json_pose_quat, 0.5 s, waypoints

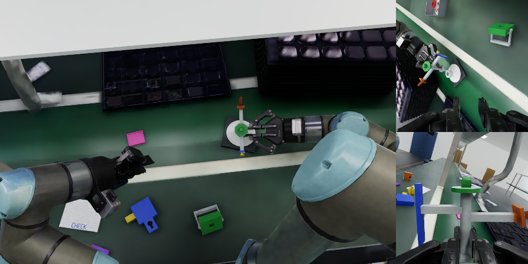R 474 -178 151, 18 95 -25, 94 -9 34, 14. L 348 103 295, 36 -61 -71, -35 61 -71, 29. Camera 72 2 1024, 43 -5 -90, -11 -99 0
{"right": {"position": [0.474, -0.178, 0.151], "rotation": [0.300, -0.509, -0.605, -0.534], "gripper": 0.014}, "left": {"position": [0.348, 0.103, 0.295], "rotation": [0.100, -0.240, 0.892, -0.370], "gripper": 0.029}}

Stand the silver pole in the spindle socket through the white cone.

{"right": {"position": [0.532, -0.199, 0.142], "rotation": [0.388, -0.606, -0.432, -0.544], "gripper": 0.004}, "left": {"position": [0.348, 0.103, 0.296], "rotation": [0.101, -0.239, 0.892, -0.370]}}
